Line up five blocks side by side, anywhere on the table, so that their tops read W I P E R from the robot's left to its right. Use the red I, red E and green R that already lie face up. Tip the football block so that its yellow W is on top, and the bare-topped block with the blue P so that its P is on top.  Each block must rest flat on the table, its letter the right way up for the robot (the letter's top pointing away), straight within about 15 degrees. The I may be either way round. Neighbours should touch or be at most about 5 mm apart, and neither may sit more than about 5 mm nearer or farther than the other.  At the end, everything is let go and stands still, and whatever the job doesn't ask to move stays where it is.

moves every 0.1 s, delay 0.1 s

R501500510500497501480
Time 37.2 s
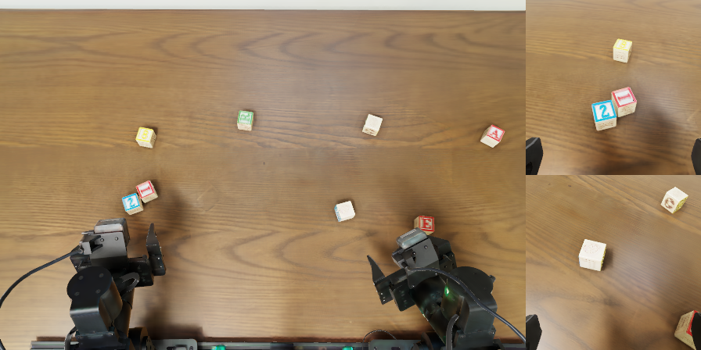C570 R553705291469557576588487545089 L439700297491548588599500510090

R502500520500494502480
R500505523498489503490
R493508520497484503500
R490506520499482504500
R490504520500482504500
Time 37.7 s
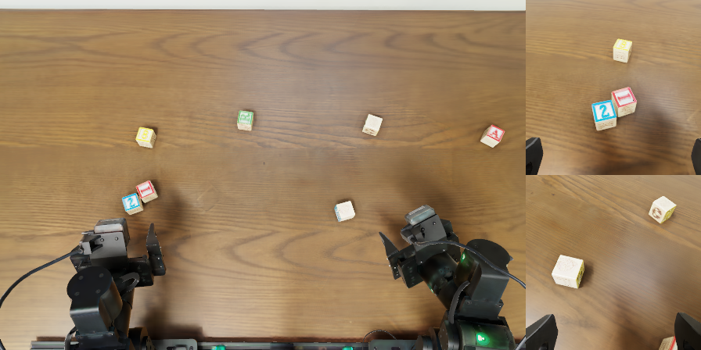C570 R557705301466556576587488547070 L439700297491548588599500510090

R492501523500483505500
R493495528502483505500
R495489536505483505500
R496488539506483505500
R497490539506483505500
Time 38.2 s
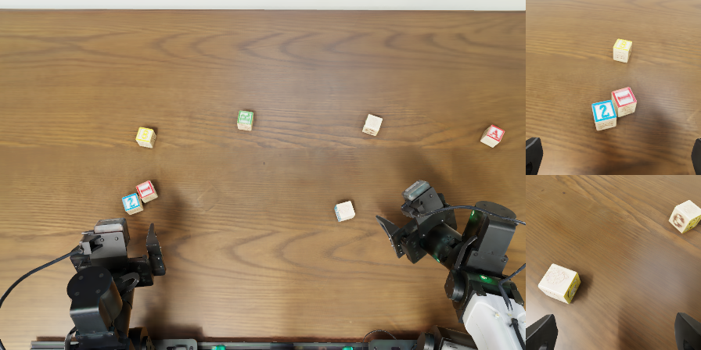C570 R556710312452558566579496561070 L439700297491548588599500510090

R497491539507483506500
R498490541508483506500
R499492541507483506500
R499492541507483506500
R499493540507484506500
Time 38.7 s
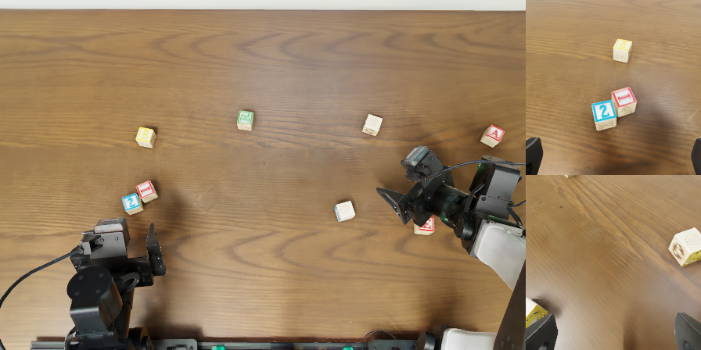C570 R557713329436554555566501575070 L439700297491548588599500510090

R500494539507484506500
R501495538507484506500
R501495539507484506500
R500495538508485506500
R500493528508489505500
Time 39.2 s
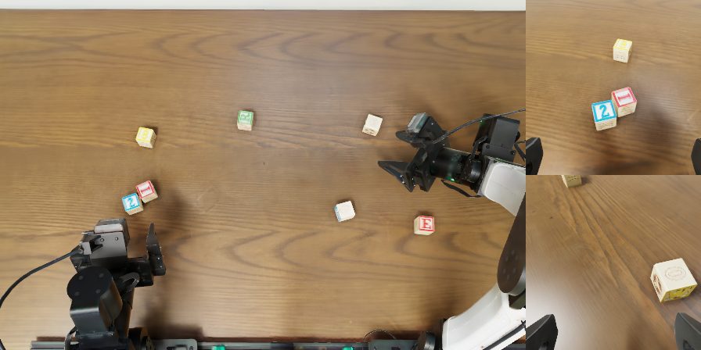C570 R558715342426551544554505584070 L439700297491548588599500510090

R499494524508490505500
R498494521506490505500
R499496522505491505500
R498496519506492504500
R498495515506494504500
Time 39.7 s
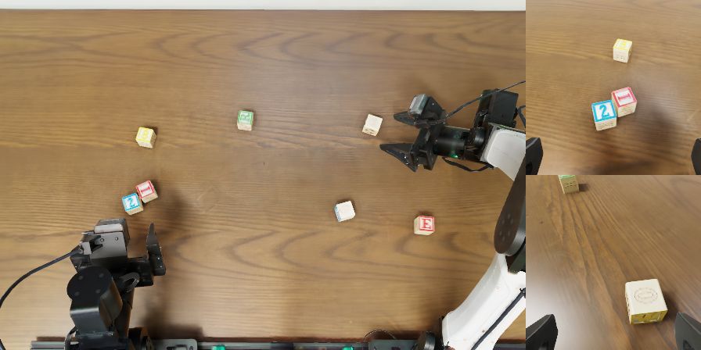C570 R559715350420547538545504589070 L439700297491548588599500510090

R498497512505495504500
R498499510504496504500
R498501510503496504500
R498502510502496505500
R498501511503496505500
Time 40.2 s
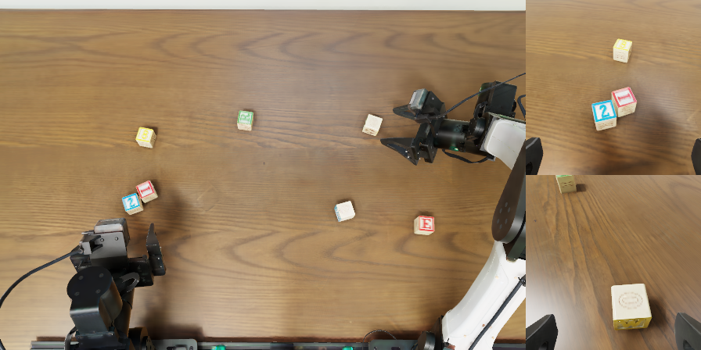C570 R559717354419546536541502591070 L439700297491548588599500510090

R498499509503496504500
R498497506503497504500
R498496506503498504500
R497496505502498504500
R497496504502498504500
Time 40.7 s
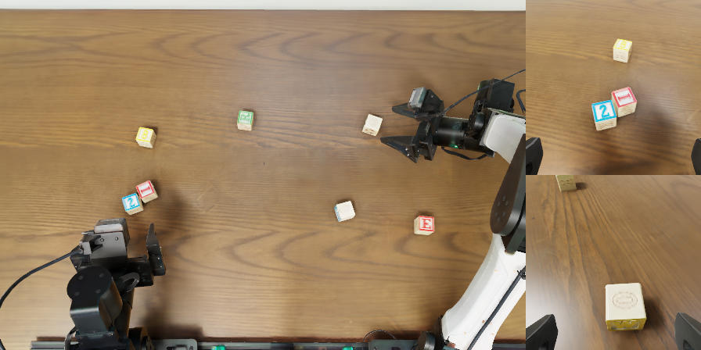C570 R559718355418545534539502592070 L439700297491548588599500510090

R498496505502498504500
R498497503502499503500
R498498502
hold
hold
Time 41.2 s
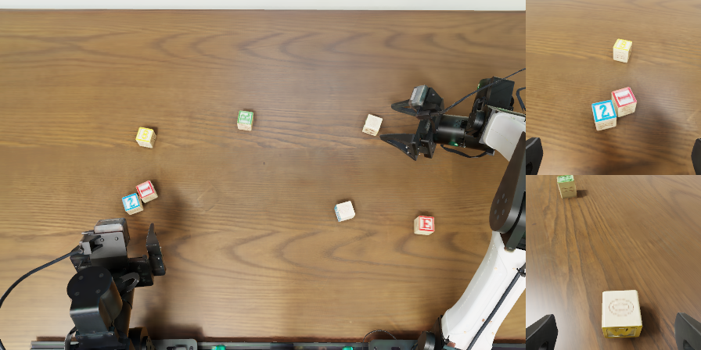C570 R559717356416542534538502592070 L439700297491548588599500510090

hold
hold
hold
hold
hold
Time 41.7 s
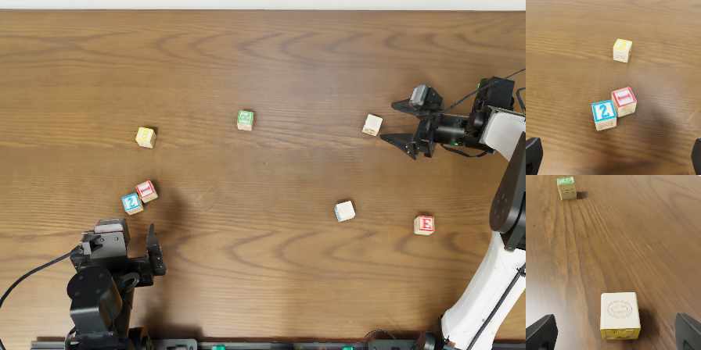C570 R559717356416542534538501592070 L439700297491548588599500510090

R494509502
R489515504499499500500
R485519501496499501500
R488517499495499501500
R492514499496500500500
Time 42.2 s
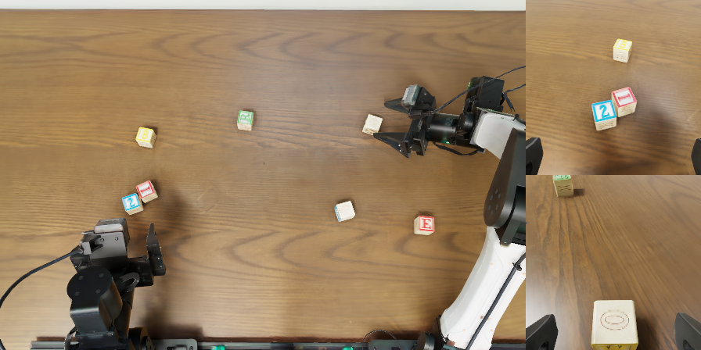C570 R555721358415541533536500593070 L439700297491548588599500510090

R496512500
R496512500
R497512499
R497511498
R498512498
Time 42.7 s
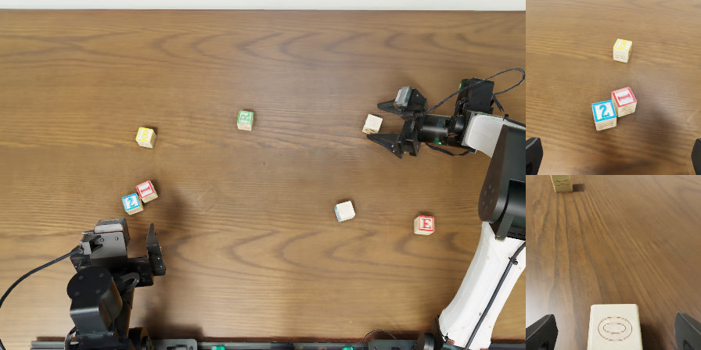C570 R554723359415541533536500593070 L439700297491548588599500510090

R499513499
R499512498497501499500
R500508498
R500504498
R500504498
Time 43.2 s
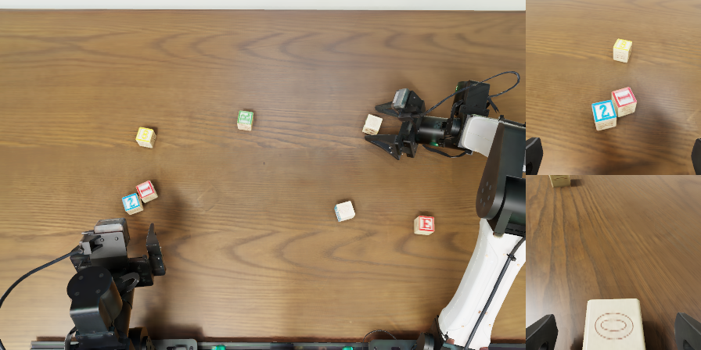C570 R553726360415540533536502593070 L439700297491548588599500510090

R500504498
R500504498
R500504498
R501503498
R500503498
R500502498
hold
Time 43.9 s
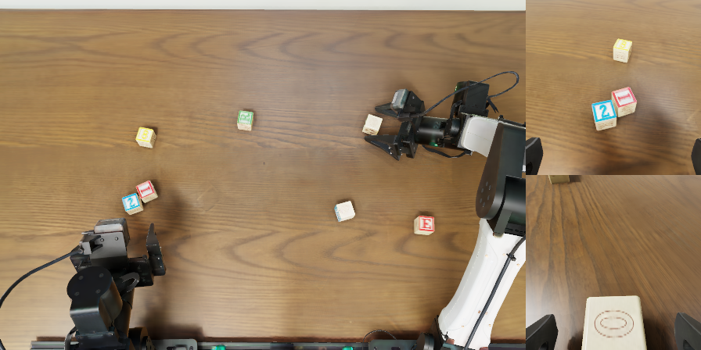C570 R553727360415542533537502593070 L439700297491548588599500510090

hold
hold
hold
R500499500500500500460
R500499500501500500460
R500499500501500500471
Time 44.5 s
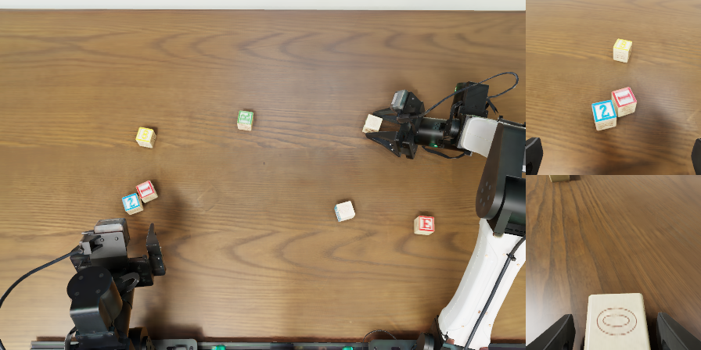C570 R553727359415542533537502593040 L439700297491548588599500510090

R500499500500500500489
R500499500500500500490
R500499500500500500490
R500499500500500500490
R500484501499501499490 L500501504496503502480
R500469503498502498490 L500501508492507504480
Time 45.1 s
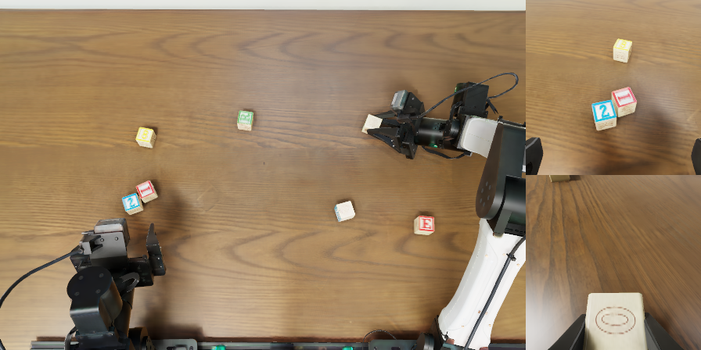C570 R553727359415542533537502593030 L438700297491548587599500510085

R500468504 L501501507492508504490
R493467500498504494490 L505495508492511505500
R486472491493507492490 L507490512493514507500
R479480480487510490490 L506491514491515508500
R478486478486511489490 L505493514490515508500
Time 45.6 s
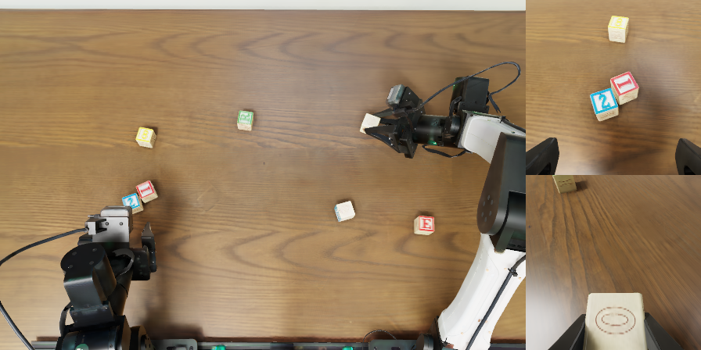C570 R549720355419549531541509591030 L438703299495561579600506502071

R481491478486513488490 L505494515490515508500
R483495478486514488490 L505493516491516508500
R483496478486515487490 L504494516491516508500
R482496479486515487490 L504494516491516508500
R481495480486515487490 L504495516490516508500
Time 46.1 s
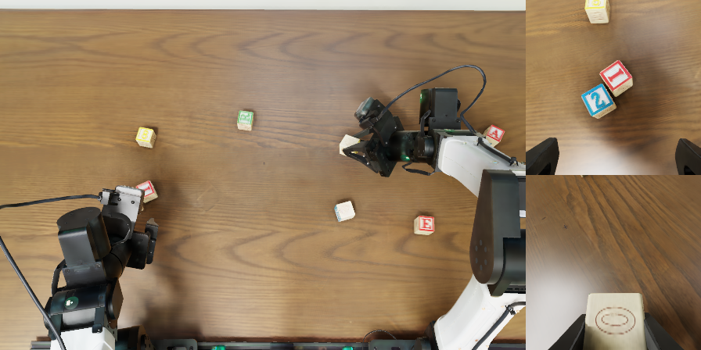C570 R538719343431567528552520583030 L439705303500575566598514483071

R482496478486515487490 L505497515490516508500
R483497478486516487490 L504497515490516508500
R483497478486516487490 L504498515490516508500
R483497478486516487490 L503498515490515508500
R483496478487517487490 L502498516490515509500
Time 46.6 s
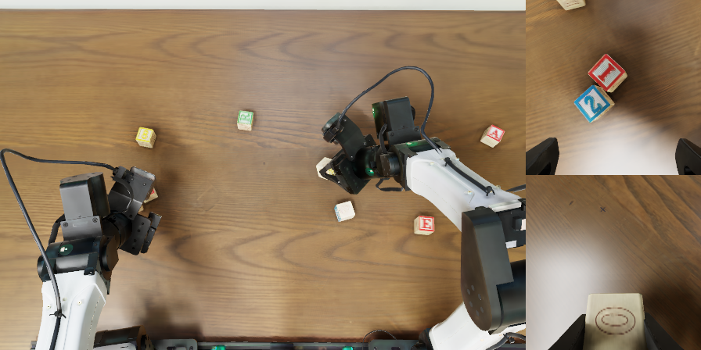C570 R527719330447582519566527570030 L439707307504587549592516464071

R482494481488517487490 L502500515489515509500
R481491484490517487490 L501500516489515509500
R479488488491517488490 L501501515490515509500
R477485492493516489490 L501501516490515509500
R476487491492516489490 L501502515489515509500
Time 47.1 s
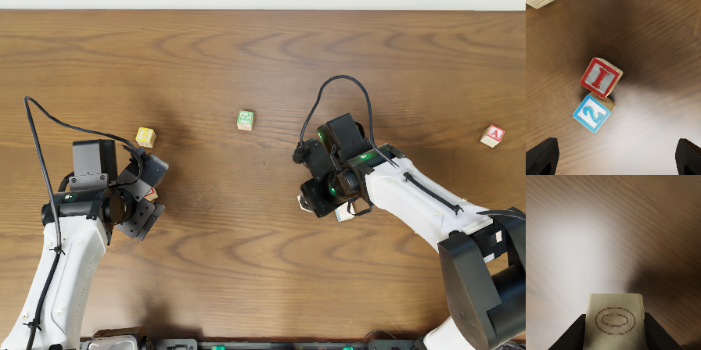C570 R517721314467594503581527552030 L440710311502596529581515444071

R475490489491516489490 L501502515489515509500
R474495487490516489490 L501503515489515509500
R474496486490516488490 L500503515489515509500
R473496486490516489490 L500504515489515509500
R472495486490516489490 L500504515489514508500
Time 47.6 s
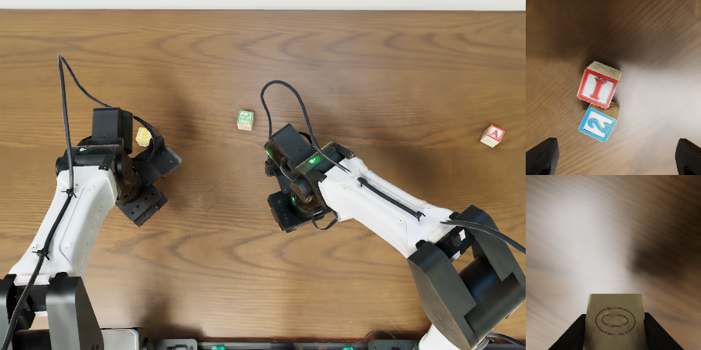C570 R507719303483598488591521536030 L440712315496599511569511428071

R471496485490516489490 L501505515488515508500
R470496484490516490490 L500505515488515508500
R469497483489515490490 L501506515488515508500
R470498483489514491490 L500506514489514508500
R475498490493511495490 L500504511493511506500
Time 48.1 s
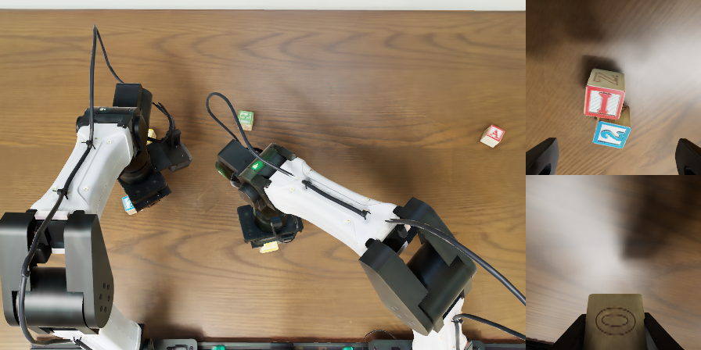C570 R497719293497596473598508519030 L440715319487599493555501417071

R478500490493510496490 L500504509496508505500
R480500491493510496490 L501505507497506503500
R480502491493509496490 L502506506497505503500
R481502491494507497490 L502507505497504502500
R486499496496505499490 L502504504498504501500
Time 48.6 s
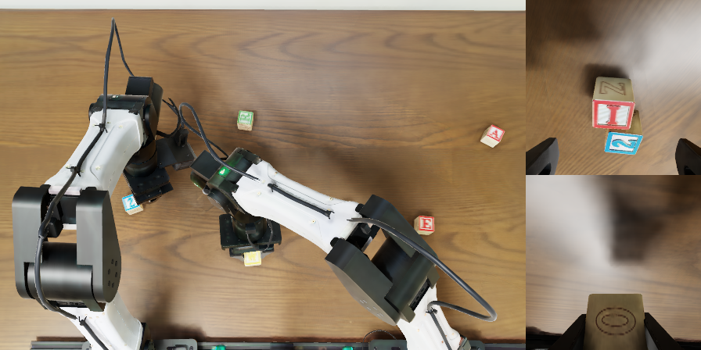C570 R492721287502593464600501509030 L439717321483598490551500414071

R488501499497504500490 L502502504499503501500
R491503500498503500490 L502500504
R491505500498503500490 L502500504
R491506500498502500490 L503500504
R490506500498502500490 L503501504
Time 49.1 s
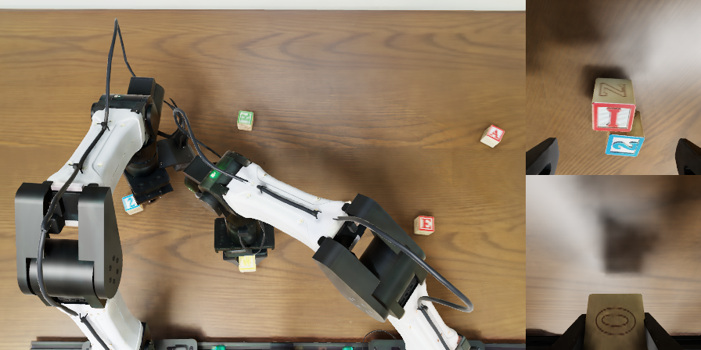C570 R490722285503592461600499504030 L439718321482598489549499413071

R490506501 L503501503
R491503502
R491500503
R491500504
R491500504
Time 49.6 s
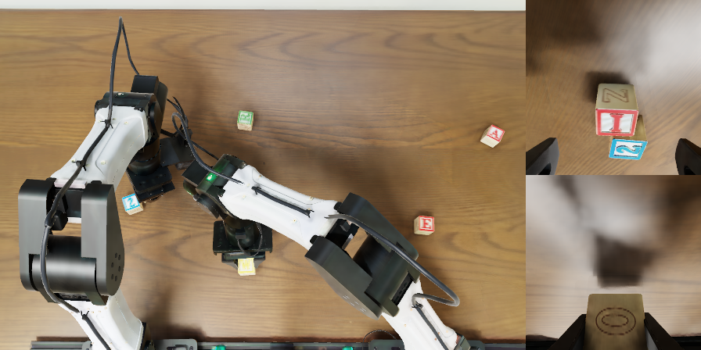C570 R490724284504591459600497503030 L440718322482598489548499412071

R492500505
R492500505
R493499504
R496499502
R498500501
hold
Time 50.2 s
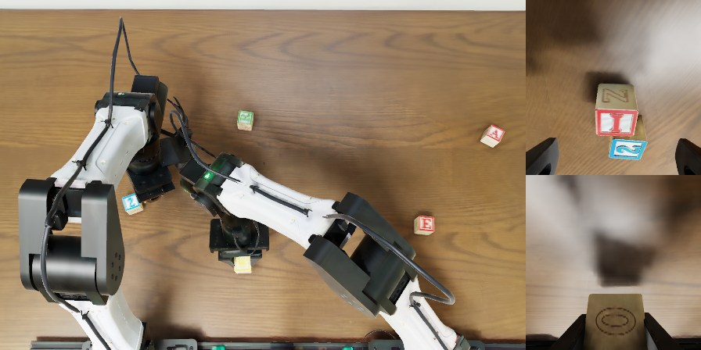C570 R488724285502591459600499503030 L440718322482598489548499412071

hold
R500502501 L497508497500502500500
R500504501 L495515496500504500500
R501505501 L494520492499505500500
R501504500 L493517487497504500500
R502504500 L494516488496502500500
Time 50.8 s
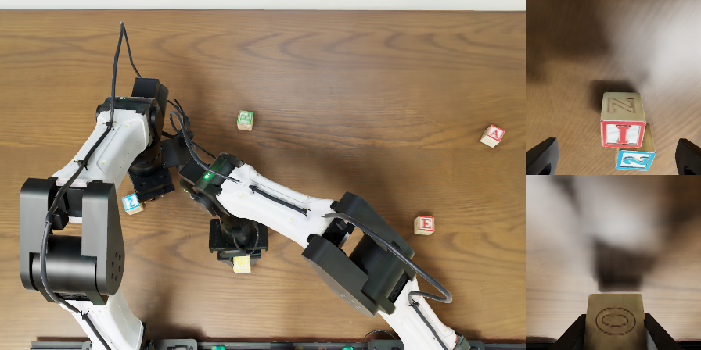C570 R487725285502591459600499503030 L440721323481598492544501410071

R503504499 L495516490497501500500
R503505499 L495517491
R504506499 L495516489497500500500
R505506498 L495513490
R505507498 L495513492
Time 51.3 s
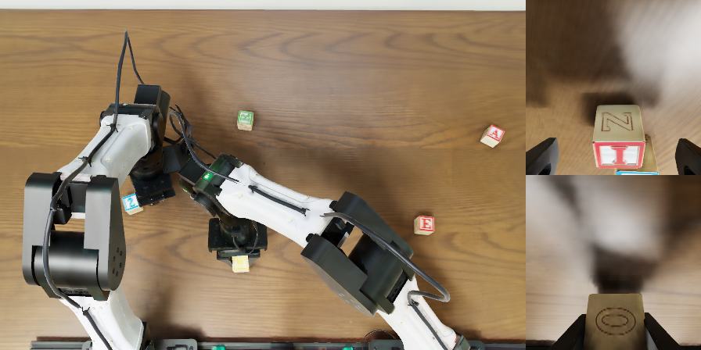C570 R487726286501592460600500503030 L440725322481598491541500409071

R506508498 L495513494
R506509497498500498490 L495513493497498500500
R507508496498500498490 L495510493
R507506496498500498490 L495507493
R507504496498500498490 L495505494
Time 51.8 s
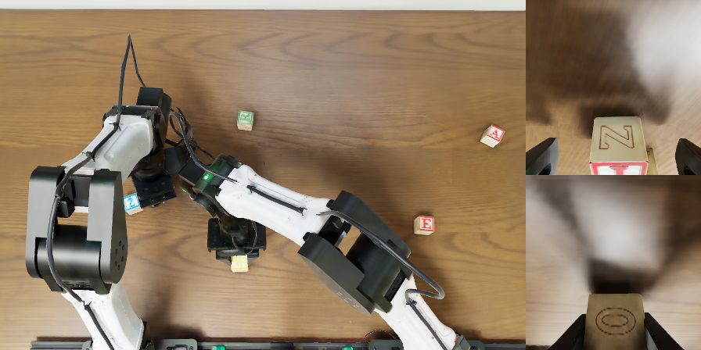C570 R486727286501592460600501503030 L440727322481598490541498409071

R508504496498500497490 L495504494
R508504496498500498490 L495504494
R507505497 L495504494
R507504497 L495504494
R505502499 L496503495
R503501500 L498501498
hold
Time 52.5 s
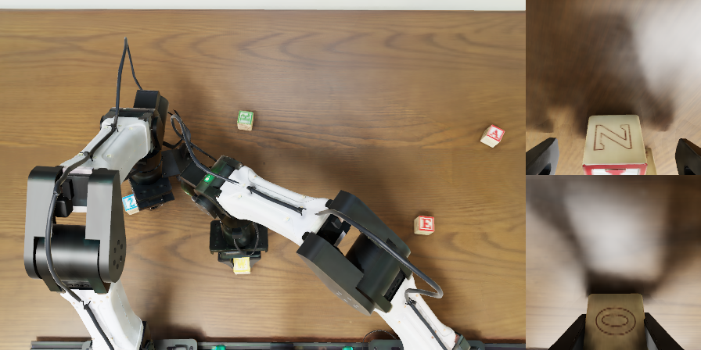C570 R487728285502591459600499503030 L438728321481598489543498410071

hold
hold
R501500500500500500540 L500500500501500500460
R501500500500500499540 L500500500501500500460
R500500500500500500524 L500499500500500500470
L500498501500500500489
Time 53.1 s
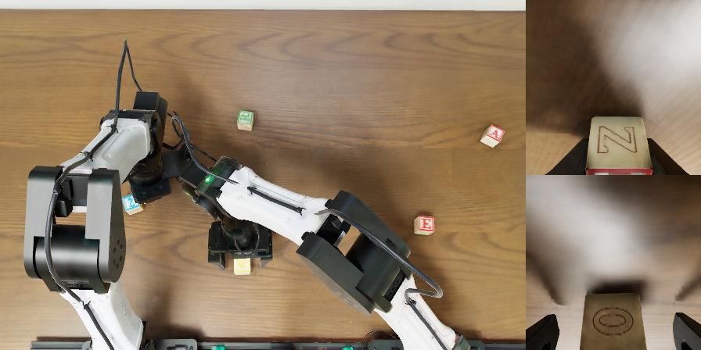C570 R488728285502591458600499503069 L438729320481598488543498410030

L500498502501500500490
L500498503501500500491
L500498502501500500491
R497484502501499501500 L500488504
R496468503501498502500 L500479506
R504461507503493507500 L503472507502494500490
R509460512506488515500 L506469510505488500490
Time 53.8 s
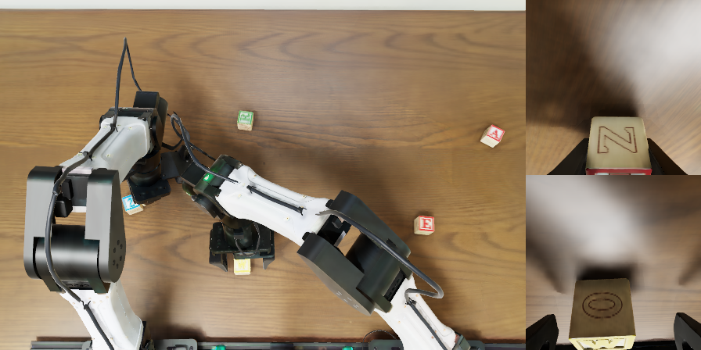C570 R489725284504590457600497505069 L438726319481597485543494410030

R522465513507485517500 L512473505505483501490
R531474512507484517500 L517478500506481501490
R535484510508483515500 L521484496505479500490
R537488508508482514500 L526487493505479499490
R536489508509481513500 L528490489504479499490
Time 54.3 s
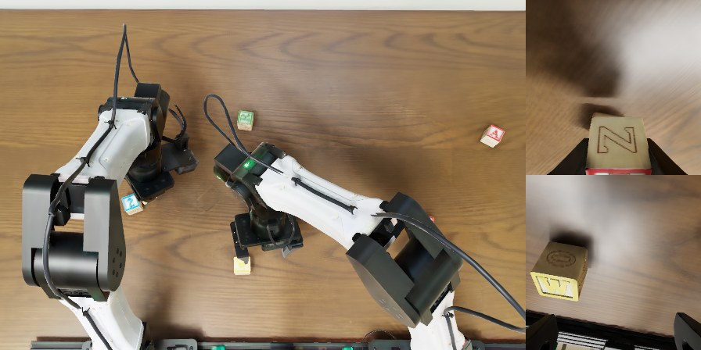C570 R500718287495592461597514519069 L441720318481597483560498420030

R536489511510481513500 L529492486503479498490
R537490512511480512500 L529494481502478498490
R538491512512480512500 L528496480501478498490
R538492512513479511500 L528496480501478498490
R538492512513479510500 L528497480501478498490
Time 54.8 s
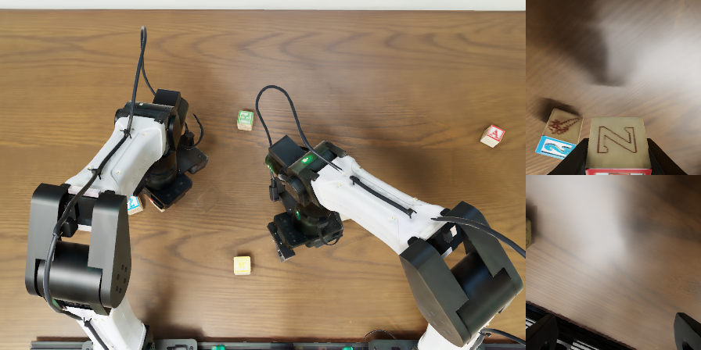C570 R515718290487593466588526539069 L449719313485597482578501437030

R538492512513478509500 L528497480501478498490
R539493512513478509500 L528496480500478498490
R539494511514478508500 L527497481500477498490
R538494511514478507500 L527497481500477498490
R538494510514477506500 L527498480500477498490
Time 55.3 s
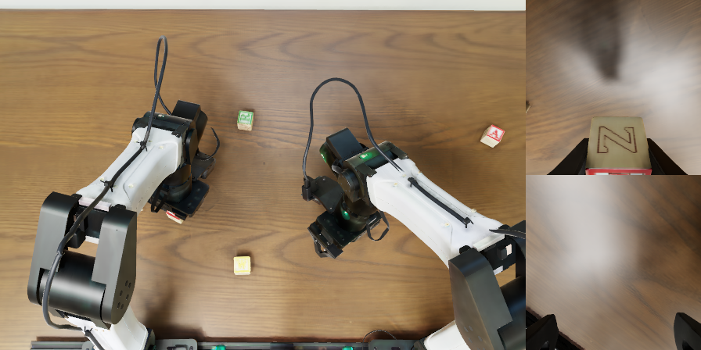C570 R531717294482595474575531559069 L457719307489597480591502459030

R538494511514477505500 L528498481500478498490
R539495511514477504500 L528500481501478498490
R539495511515477503500 L527501482501478498490
R539495510515477502500 L526504482500478498490
R540495509514477501500 L525506484500477498490
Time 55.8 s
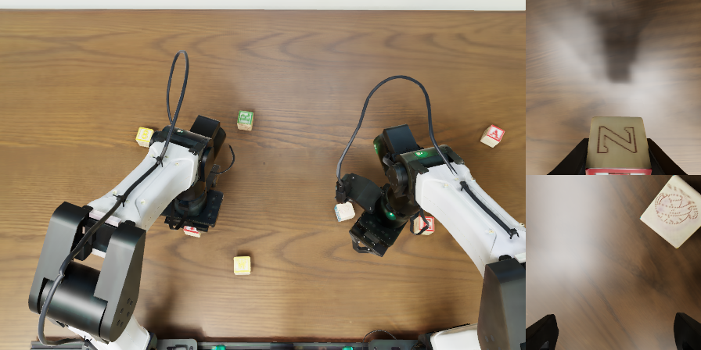C570 R546717298479596482557526578069 L465720301494597478599502483030

R540495510514477501500 L519510487500482499490
R540496509513477500500 L514512490500486499490
R539496509513476499500 L510508492499491499490
R537496508512477498500 L507504493499495499490
R526496506510482498500 L507502493
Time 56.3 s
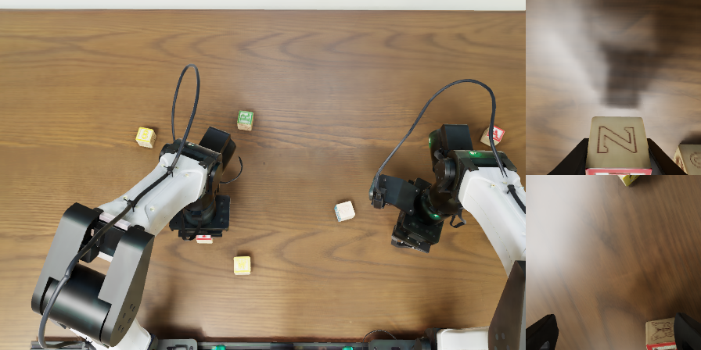C570 R562717302479597491537517591069 L470723298498598479600502502030

R522496505509484498500 L506502494
R520496505508486497500 L506501494
R521496504507488497500 L506501494
R519496504506489497500 L505500495
R515495504506492497500 L503500498
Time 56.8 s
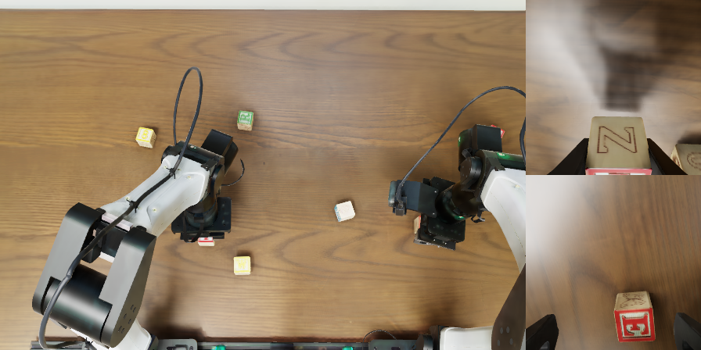C570 R571717303481598495521509597069 L471724297499597478600502503030

R512497504505493497500 L502499500
R510499504504495498500
R510500503504496498500
R511502502503496498500
R510503501502496498500
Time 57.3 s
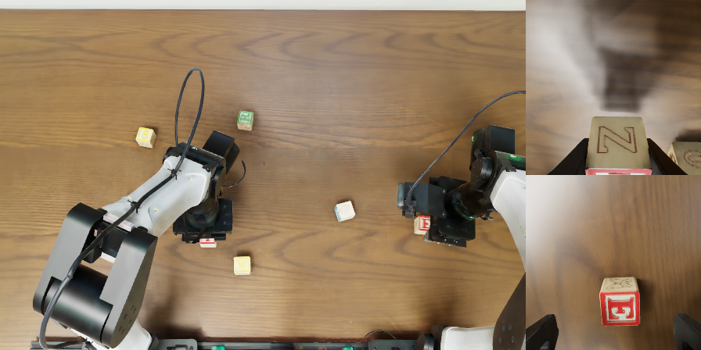C570 R574717305482598499515504599069 L471724297499597477600502503030

R507503499501497498500
R505502498
R504501498
R503501498
R503501498
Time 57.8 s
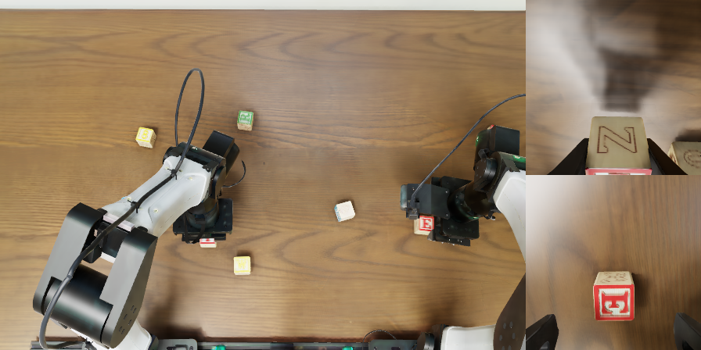C570 R575718305482598500511502599069 L471724297499597477600502503030

R503501498
R503500498
R502500499
hold
hold
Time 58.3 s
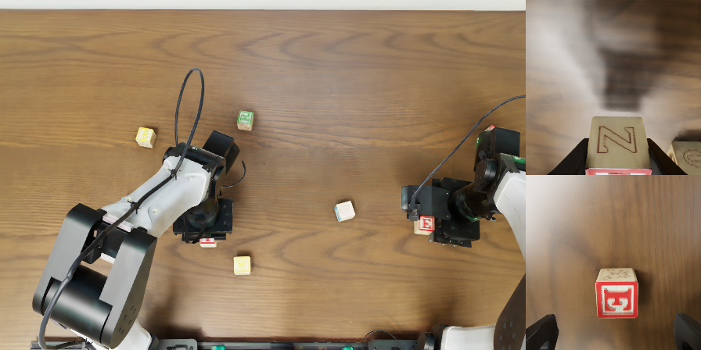C570 R576718305483599500512502599069 L471724297499597478600502503030

hold
L499503501
L499506502
L499509501
L497510499
L496511497497500501490
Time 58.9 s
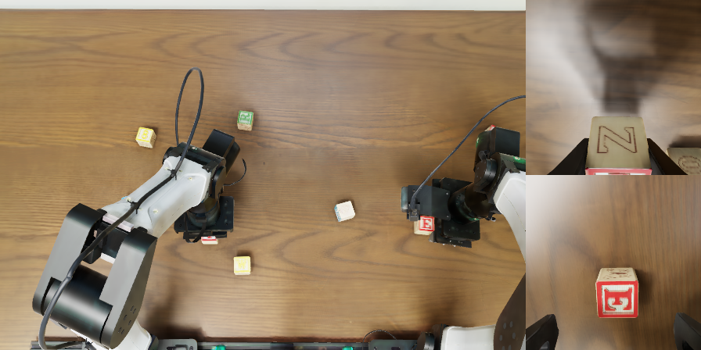C570 R576718305484599500512502599069 L472725298500598480600500503030

L496513496496500501490
L496513496496500501490
L495512494495500501490
L495509494496500501490
L496508495496500501490
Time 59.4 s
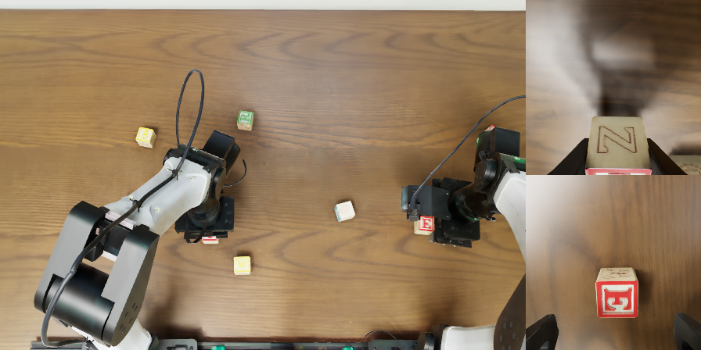C570 R576718305484599500512502599069 L472726299501598481600500503030

L496508495496500501490
L496508496496500501490
L497507496497501501490
L498504497
L499502499
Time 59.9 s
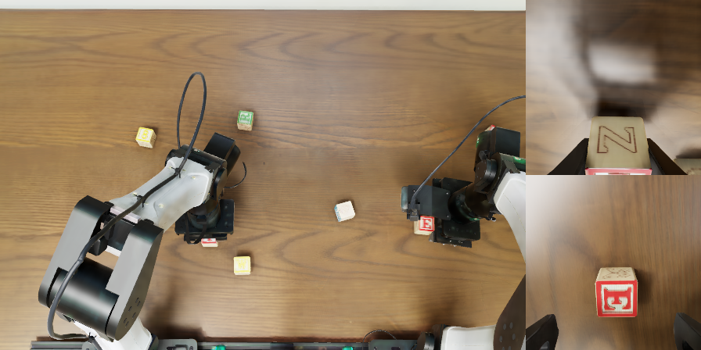C570 R576718305484599500512502599069 L471728297499598478600501502030

hold
hold
hold
hold
hold
L500500500500499500540
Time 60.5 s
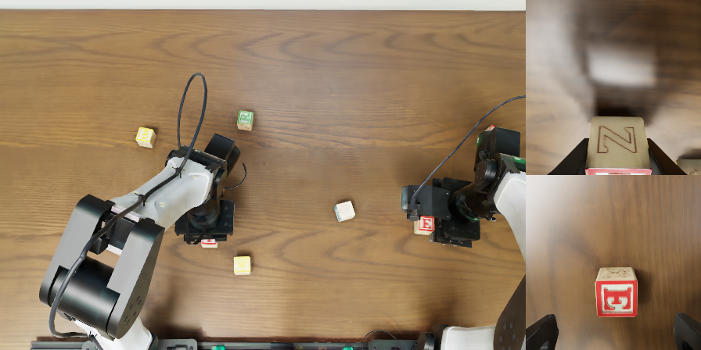C570 R576718305484599500512502599069 L471728297499597478600501502030

L500500500500499500540
L500500500500499500525
hold
hold
hold
